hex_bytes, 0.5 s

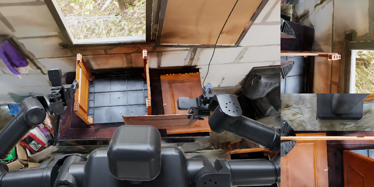R 227 1015 317, -19 98 0, -2 -1 100, 5. L -375 976 481, -7 69 72, 100 0 9, 47. Camera 1318, -2 92 40, 100 2 0

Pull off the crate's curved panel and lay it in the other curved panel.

4F08087657FC80380BFFF89D77F7067FE8018027F6
